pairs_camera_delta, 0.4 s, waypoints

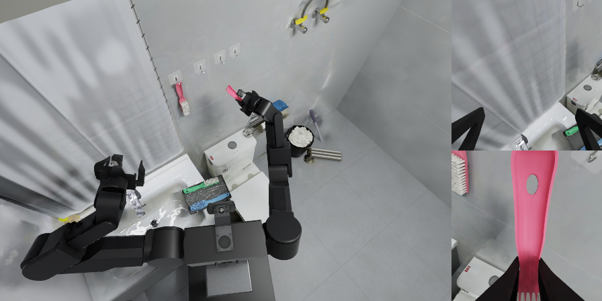R 62 -244 1108, -59 -42 69, 54 -84 -4, 20. L -338 38 791, -8 -64 77, 97 14 22, 99. Camera 1383, -2 -49 -87

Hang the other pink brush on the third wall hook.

R: position x=+3 y=-64 z=-17 rotation rx=-8.4 ry=-11.4 rz=+21.2 grip=-11
